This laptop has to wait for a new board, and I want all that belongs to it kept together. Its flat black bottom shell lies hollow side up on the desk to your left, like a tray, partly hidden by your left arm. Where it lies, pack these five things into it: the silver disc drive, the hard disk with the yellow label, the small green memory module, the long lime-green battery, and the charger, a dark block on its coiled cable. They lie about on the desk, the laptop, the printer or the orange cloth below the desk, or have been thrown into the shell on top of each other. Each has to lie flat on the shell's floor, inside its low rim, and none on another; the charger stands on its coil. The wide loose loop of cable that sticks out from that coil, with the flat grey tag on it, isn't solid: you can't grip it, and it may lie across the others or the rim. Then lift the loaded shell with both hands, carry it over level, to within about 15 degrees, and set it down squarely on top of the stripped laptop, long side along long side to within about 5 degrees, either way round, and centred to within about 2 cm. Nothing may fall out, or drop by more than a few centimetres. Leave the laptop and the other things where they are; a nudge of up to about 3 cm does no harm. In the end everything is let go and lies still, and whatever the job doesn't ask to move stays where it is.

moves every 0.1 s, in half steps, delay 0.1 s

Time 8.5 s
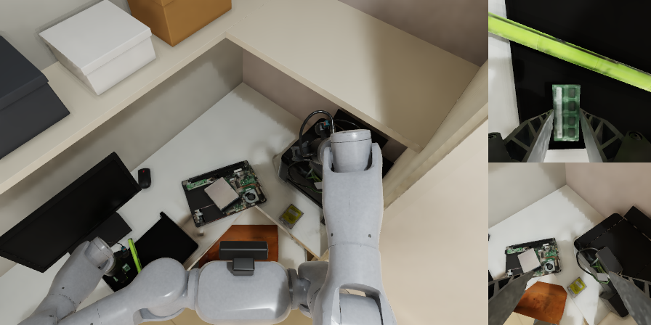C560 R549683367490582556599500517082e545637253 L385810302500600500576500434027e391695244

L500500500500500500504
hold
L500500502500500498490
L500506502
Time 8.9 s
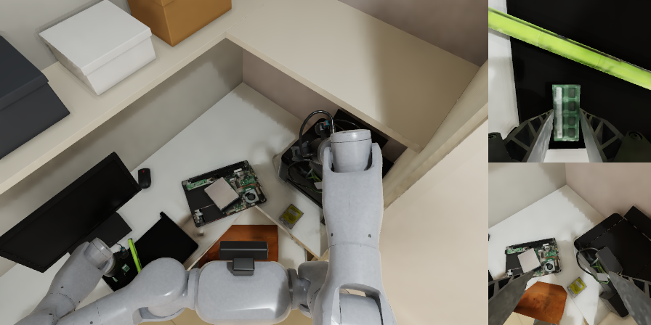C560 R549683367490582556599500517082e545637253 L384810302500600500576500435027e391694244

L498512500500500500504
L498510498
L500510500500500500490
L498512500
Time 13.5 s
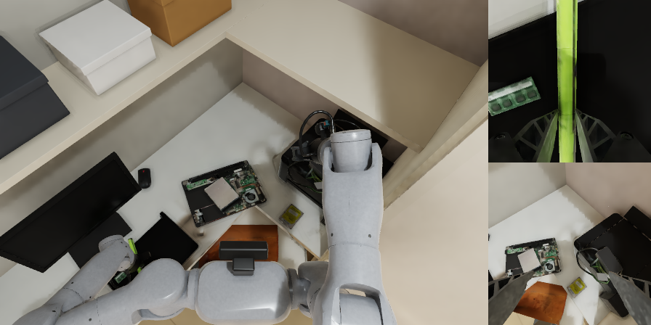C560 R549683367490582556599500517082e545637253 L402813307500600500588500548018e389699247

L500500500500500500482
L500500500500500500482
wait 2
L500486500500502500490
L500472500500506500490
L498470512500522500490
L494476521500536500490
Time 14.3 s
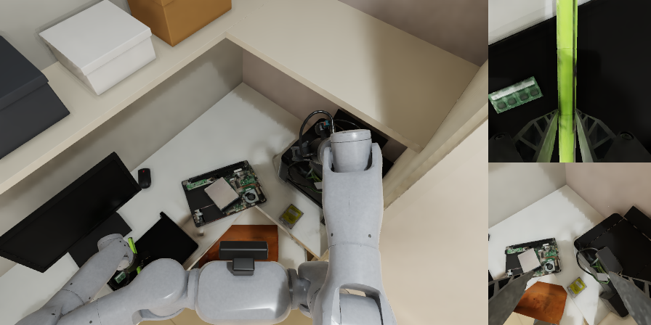C560 R549683367490582556599500517082e545637253 L401810307500600499590500543018e389698246

L494484537502550500490
L491492545502558500490e482488548
L492496551502560500490e480484560
L489502543498562502490
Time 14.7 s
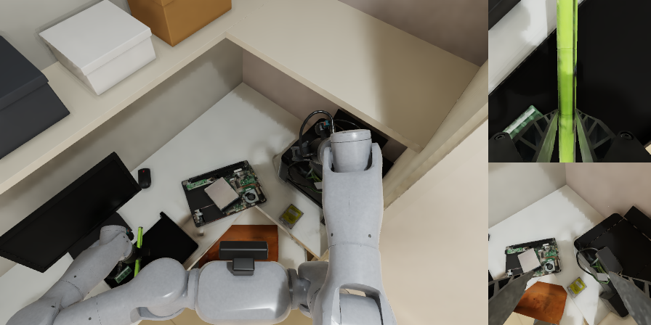C560 R549683367490582556599500517082e545637253 L400807315500600501600499506018e387697252

L491506543498562500490
L491510545500560500490
L491514543500558500490
L493516541500556500490e491502553
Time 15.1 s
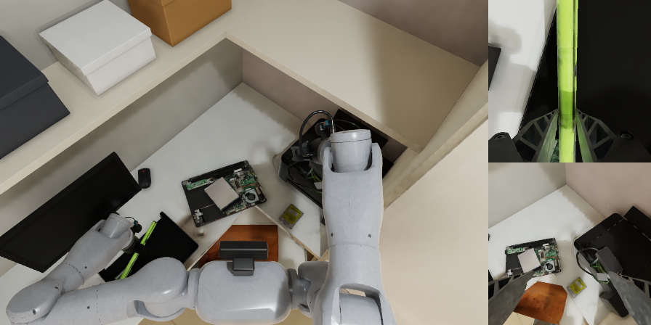C560 R549683367490582556599500517082e545637253 L398808323500600500592500460018e384698262

L495514532500544500490e493502541
L497514518498532500490
L498508510498514500490
L501502506
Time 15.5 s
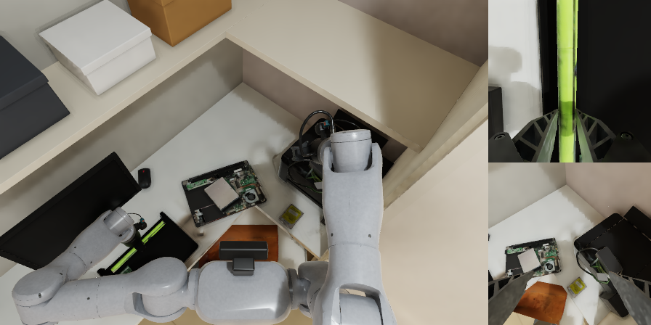C560 R549683367490582556599500517082e545637253 L397811329500600500577500436018e383699269

hold
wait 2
L500504502
L502510502
L502514502
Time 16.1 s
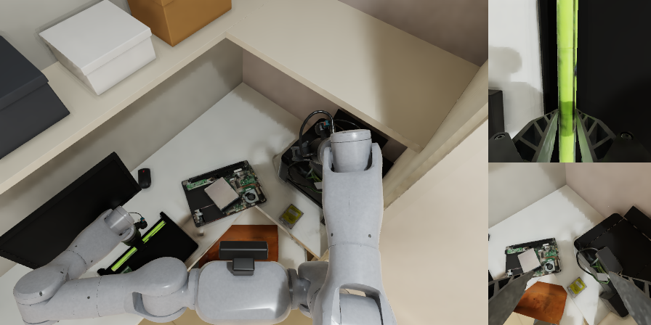C560 R549683367490582556599500517082e545637253 L397811330500600500576500435018e383700270

L502516500
L500510500
L500510498
L500514500
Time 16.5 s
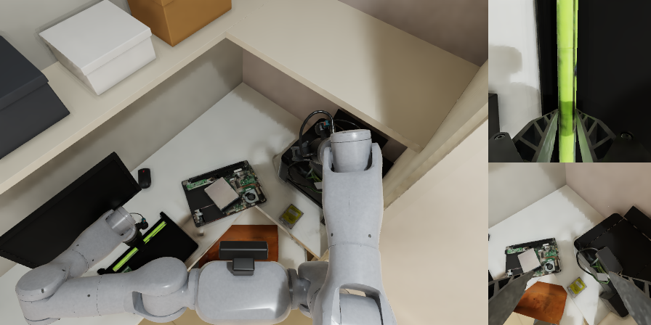C560 R549683367490582556599500517082e545637253 L397814330500600499576499435018e383701271

L500510498
L500508500
L500510500
L500508500500500500514
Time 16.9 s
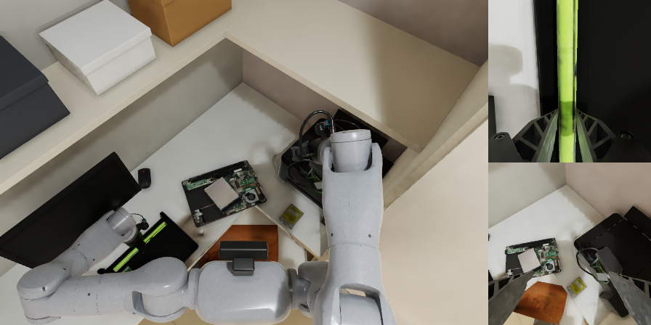C560 R549683367490582556599500517082e545637253 L397815330500600500576499435018e383701272

L500500500500500500507
hold
hold
hold
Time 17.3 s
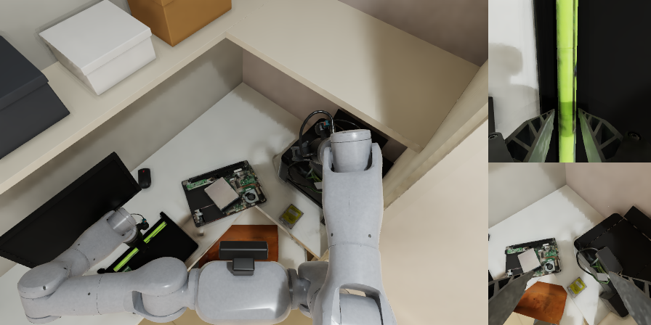C560 R549683367490582556599500517082e545637253 L397816330500600500576499436026e383702272

hold
L500476500
L500452502
L519436532509500495500
L540428555516502490500
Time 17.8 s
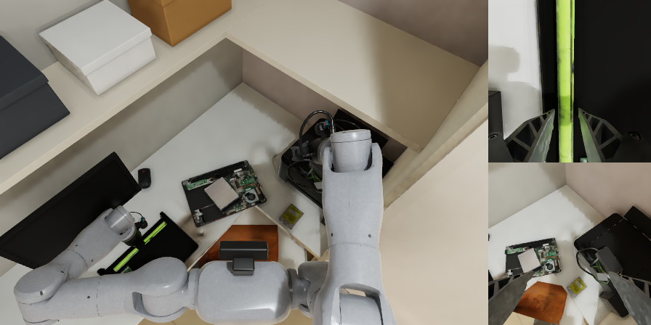C560 R549683367490582556599500517082e545637253 L398810331501600500577499436026e383700271

L563448583516502486540
L574470601516502486540
L596488597518504487540
L606494584518502487524
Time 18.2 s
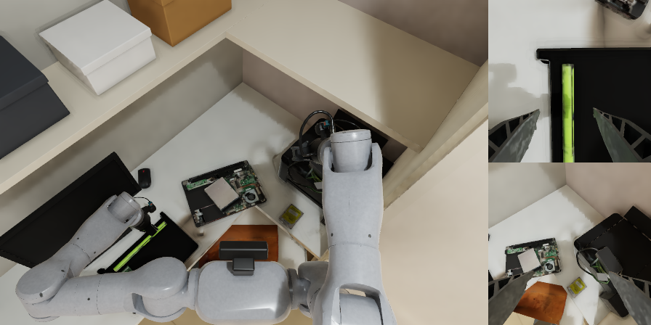C560 R549683367490582556599500517082e545637253 L411800347510599511576499435065e383703274

L620498560512504490511
L628498547509504493500
L637498533505504495500
L638500523
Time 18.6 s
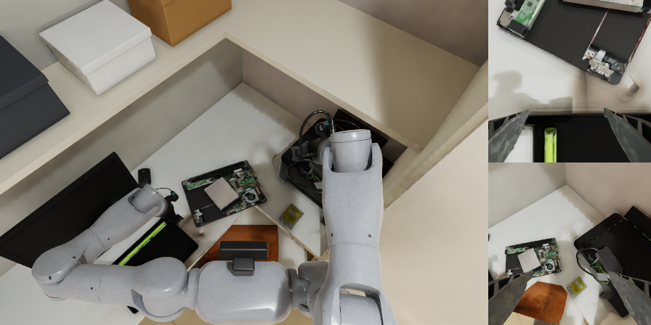C560 R549683367490582556599500517082e545637253 L435800360516597519576501435081e384710287

L641502515e533534597
L642500513
L638498511
L641500505
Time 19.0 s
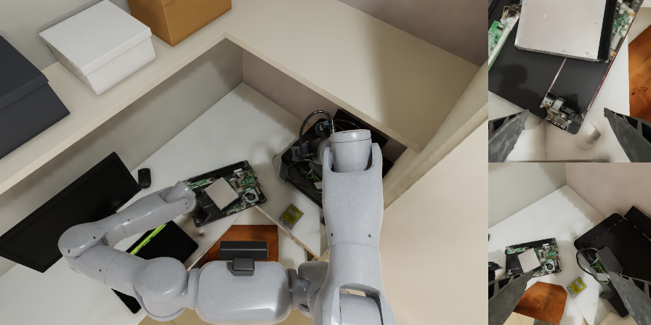C560 R549683367490582556599500517082e545637253 L462800363516597519576500435081e391718306

L641502503
L640502501e587514599
L638502500e597504597
L633502506
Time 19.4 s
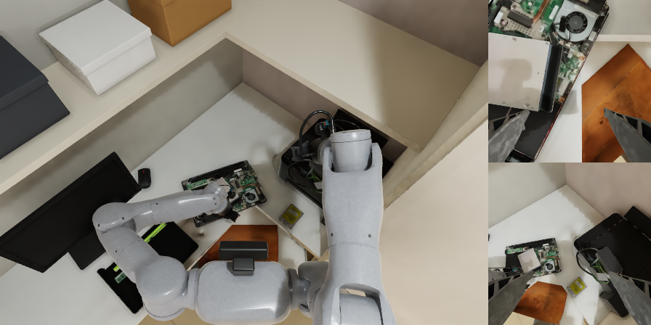C560 R549683367490582556599500517082e545637253 L490800363517597519576499435081e407725325

L635504504
L637506502
L637508502
L635512502
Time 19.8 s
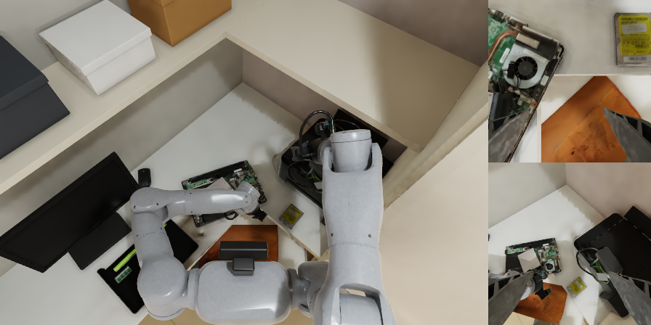C560 R549683367490582556599500517082e545637253 L517801364517597519575500434081e430728338

L633518502
L631522503
L615526505
L599530504
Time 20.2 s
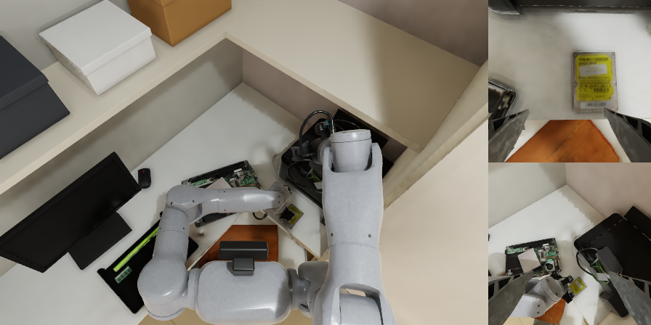C560 R549683367490582556599500517082e545637253 L544805366517597519575500434081e455731342

L564528503
L542524501
L518514503e527490498
L504506499e510488504
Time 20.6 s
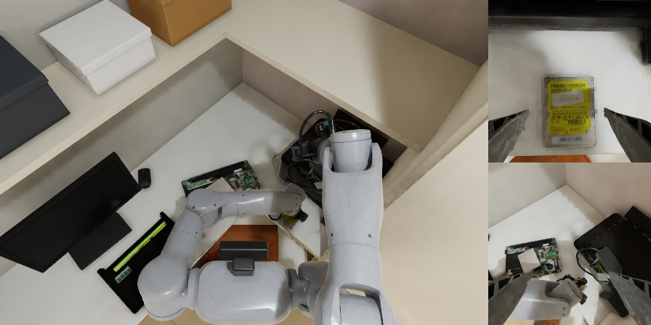C560 R549683367490582556599500517082e545637253 L556809366518597519575499434081e469732340

L499500506
hold
hold
hold
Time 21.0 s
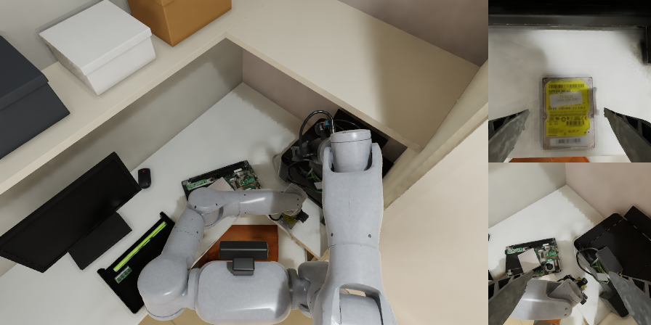C560 R549683367490582556599500517082e545637253 L557810367517597519575500434081e470731340

hold
L500506500
L500512498
L501514496
L501514496500498500500
L500514498
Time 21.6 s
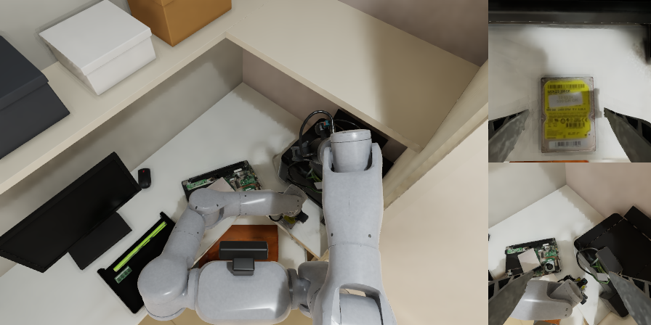C560 R549683367490582556599500517082e545637253 L557812367517597520575500434081e471732340

L499514496
L499514496e506494501
L500516498498498500500e506494501
L499512504
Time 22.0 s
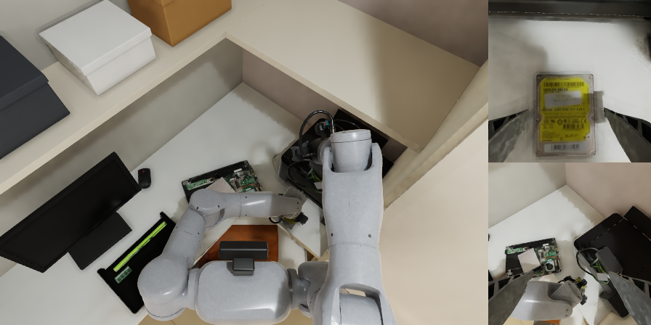C560 R549683367490582556599500517082e545637253 L557814366517597519576499435081e471732339

L500512500
L500516498
L498512498
L498504498500500500474
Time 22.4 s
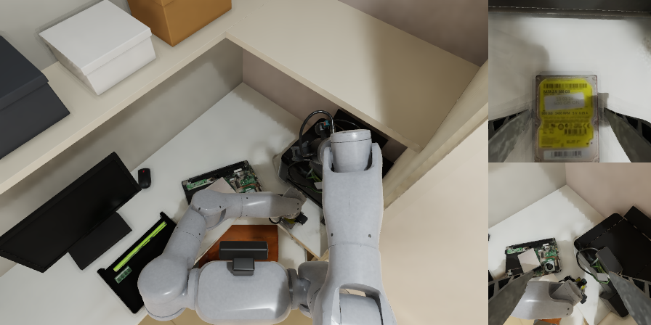C560 R549683367490582556599500517082e545637253 L557817366517597519576499435081e472732339

L500500498500500500474
L500500498500500500486
L498502500500500500487
L498502500500500500487
L500500500500500500487
L496478499500502500490
L492454499500506500490
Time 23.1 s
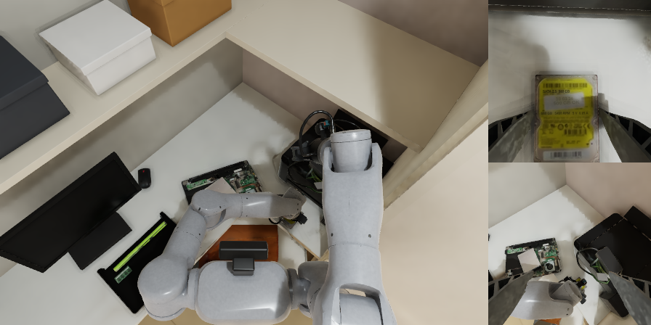C560 R549683367490582556599500517082e545637253 L557816366517597519576499435069e471732339

L458442495502516500490
L422442491502522500490
L390456490500526500490
L377466486500528500490
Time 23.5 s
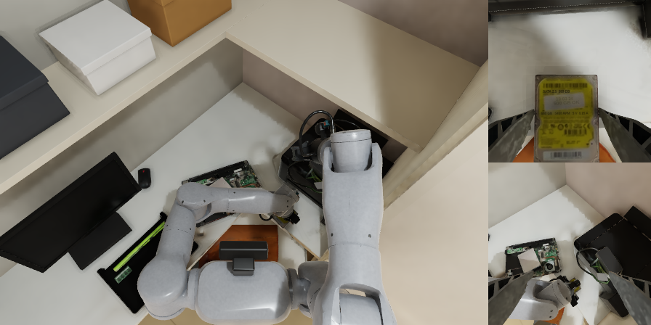C560 R549683367490582556599500517082e545637253 L546806363519597517567500426070e458727343

L369480482500528500490
L369488481500530500490e369452482
L365492480500528500490e375448471
L363492483502528502490
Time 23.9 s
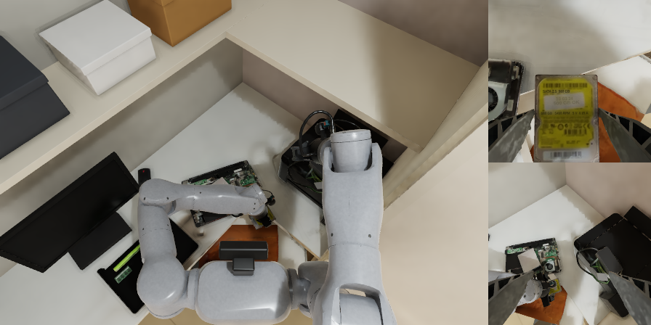C560 R549683367490582556599500517082e545637253 L520803359523596512548499412070e431719341

L364496480500528502490
L366498478500526502490
L366498478500526502490e409428434
L368496474500526500490e421424428
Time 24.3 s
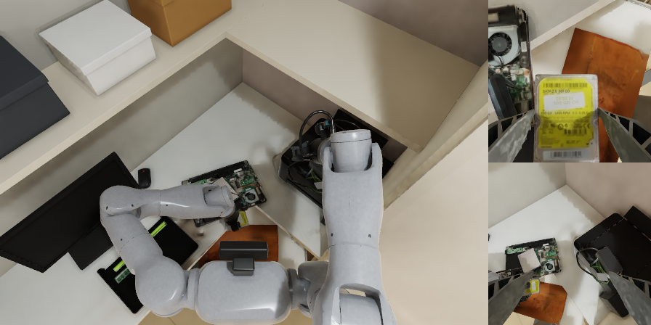C560 R549683367490582556599500517082e545637253 L493802354525597507527499404070e408710330

L365494472502526502490
L368496466500526502490
L375496459500526500490
L376496453500526500490
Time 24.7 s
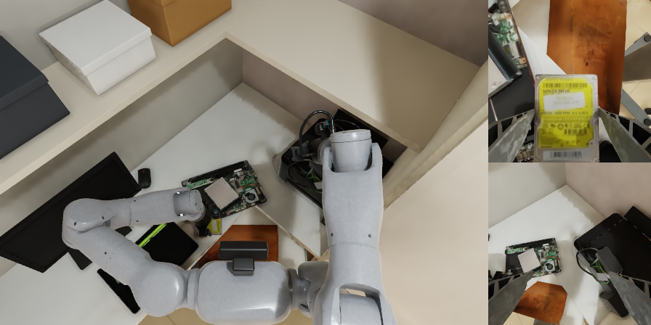C560 R549683367490582556599500517082e545637253 L466802347526597501504500400070e393700312

L384496442500524500490
L391496437500524500490e457550343
L401498425500524498490e476576326
L406500420501522496490
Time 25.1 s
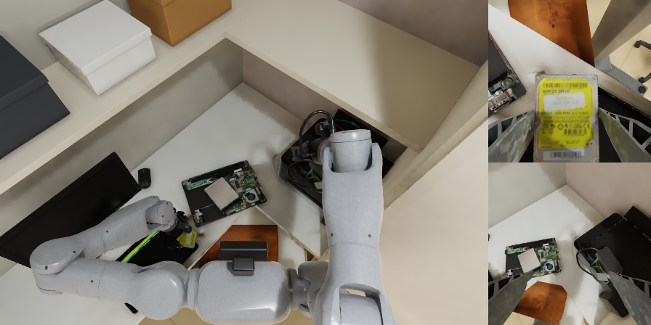C560 R549683367490582556599500517082e545637253 L442802334524597495481500402069e384704284

L418500405498522498490
L423500402500522498490
L428504397500524498490
L424508394500524500490
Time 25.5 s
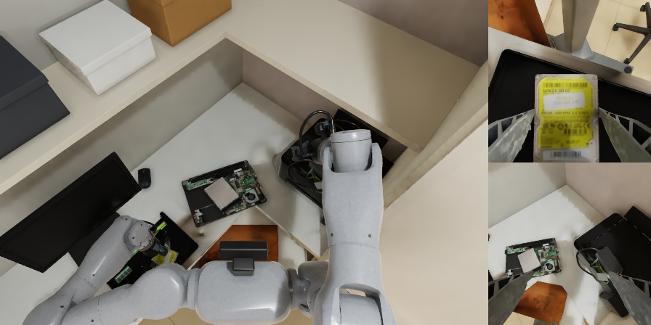C560 R549683367490582556599500517082e545637253 L424802314524597490460500408069e388713252

L424516396500524500490e540450417
L419522400498524500490e532438440
L420528408493522503490
L430532432498516502490
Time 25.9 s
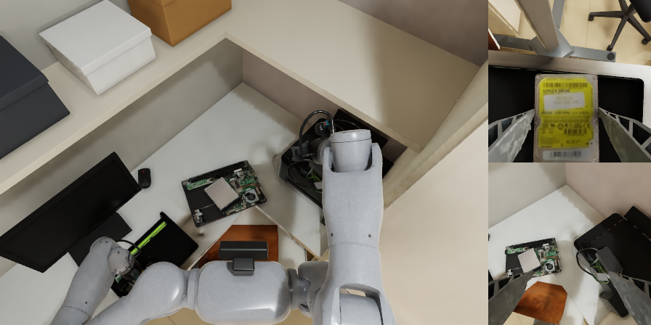C560 R549683367490582556599500517082e545637253 L409806294521597486442501419069e396708235

L454528458500512500490
L468522474498506500490e495482507
L485512491e490480513
L491504492
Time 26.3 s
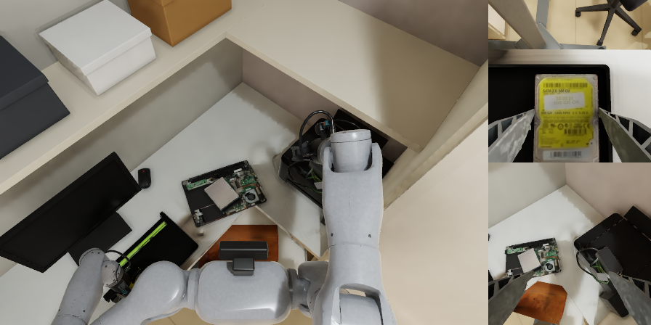C560 R549683367490582556599500517082e545637253 L400811286520597484436501424069e398706232

hold
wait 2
L500506502
L502510500
L502508500
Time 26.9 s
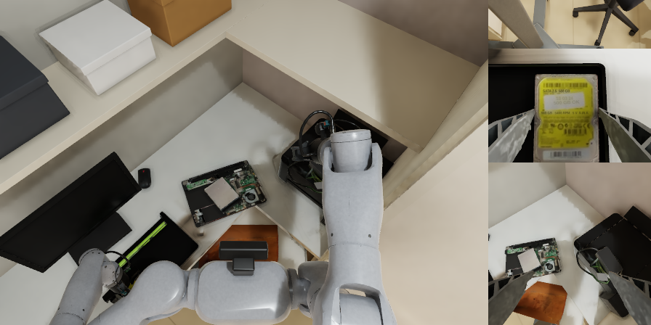C560 R549683367490582556599500517082e545637253 L400812286520596483435500424069e397705233

L500510502
L500514502e487486516
L500510502e487482518
L497510495
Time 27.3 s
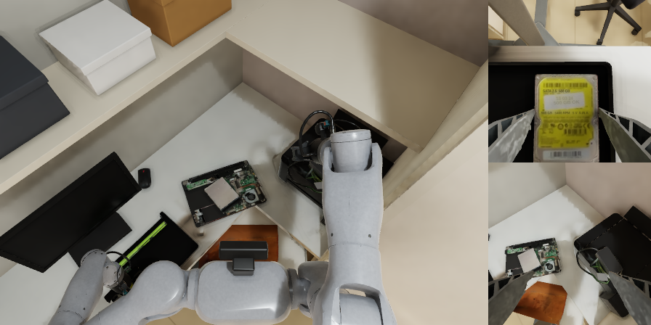C560 R549683367490582556599500517082e545637253 L400814286520596483435501424069e396705235

L496514499
L500510500
L500508502
L500510502e491490515
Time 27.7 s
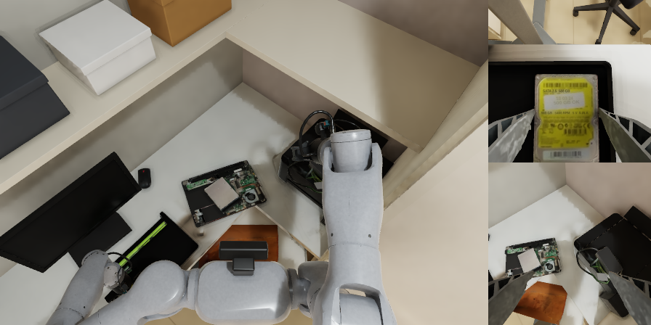C560 R549683367490582556599500517082e545637253 L400816286520596483435500424069e394704237

L500508502502498502514e491486515
L500500500500500500507
L500500500500500500500
hold
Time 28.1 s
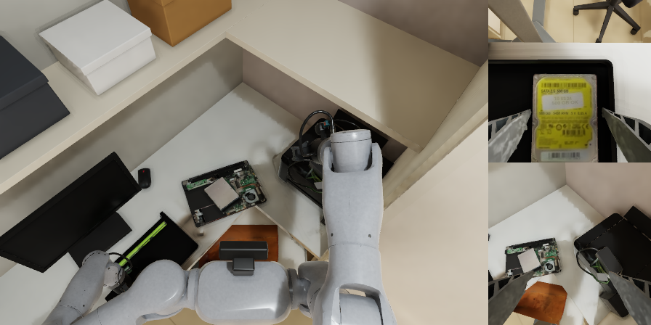C560 R549683367490582556599500517082e545637253 L400817286520597483435500424077e393702239

hold
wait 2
R499502504e499498504
R496508513498498498500e499494516
R491518529497494495500e500490535
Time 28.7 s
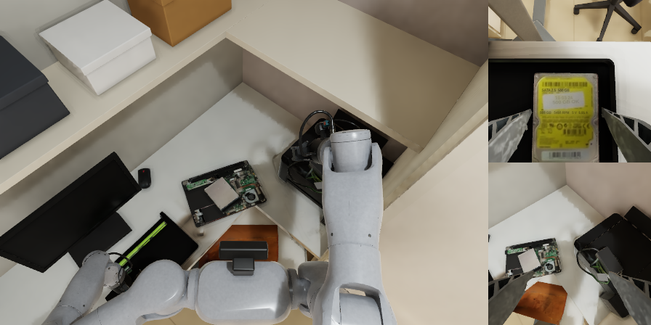C560 R549684368490582556599500517082e545636255 L400817286520597483435500424076e393702239

R483530544493490495500e501486555
R477544555491488494500e502484571
R469558564491486494500e502486585
R464574571489482494500e502490600
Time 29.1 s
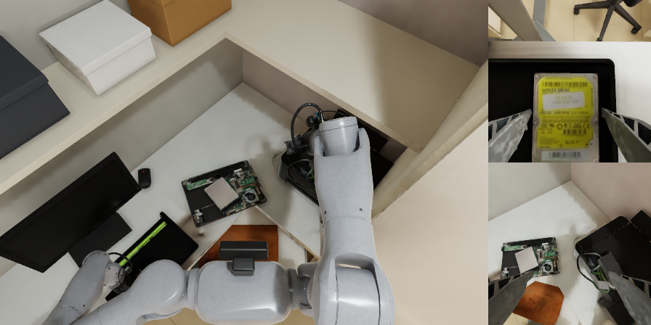C560 R545690377490584553597497524082e545634266 L400817286520597483436500424076e393703239

R455590576487480496500e502496614
R447606576484480497500e502506624
R441620573484478499500e503518630
R436634567484476501500e505532632
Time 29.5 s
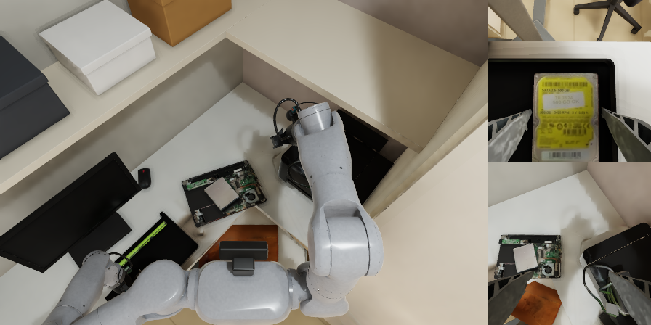C560 R536707393485588544592496538082e545634288 L400817286520597483436500424076e393703239

R432648558485478506500e505544632
R425656546484478510500e503558630
R423664534482480511500e502572624
R423666522484482514500e503584616
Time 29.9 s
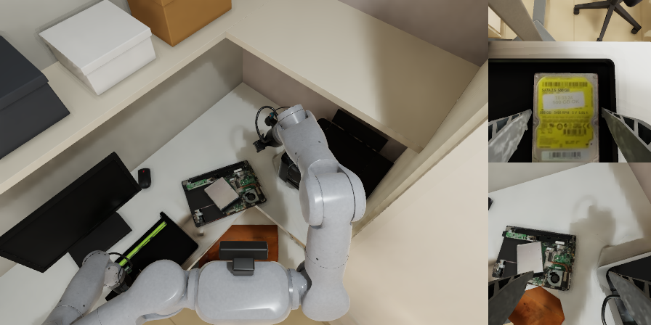C560 R521736405475591533585504553082e546643314 L400817286520597483436500424076e393703239

R426666508485484516500e503592604
R428660496485488516500e503596592
R431652487485490516500e503600580
R437640477487492518500e503600565
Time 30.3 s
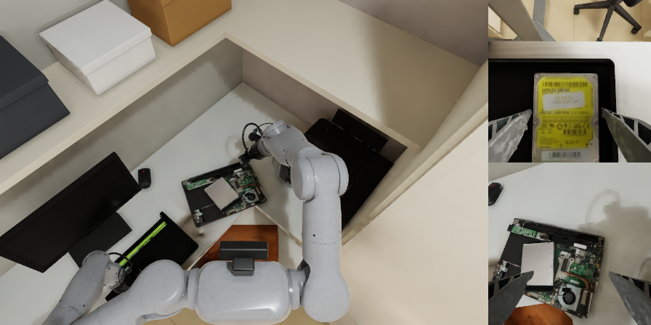C560 R506767407462590522577518561082e546661333 L400817286520597483436500424076e393703239

R446628473487496516500e503594553
R454614470488498514500e503588541
R460596473492498513500e503578531
R470576475492500511500e503562521
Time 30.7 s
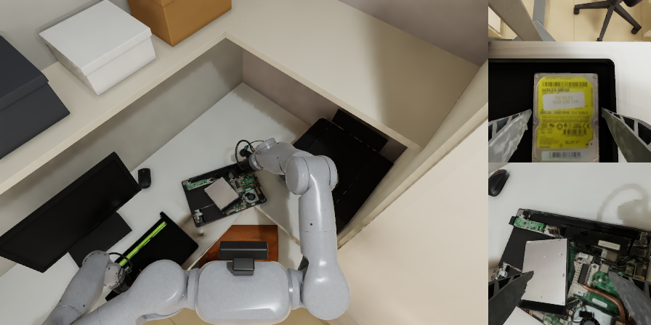C560 R495791403452587514573531562082e547679344 L400817286520597483436500424076e393703239

R477554478495500507500e502546514
R488532488e501528508
R495514495e499512504
hold
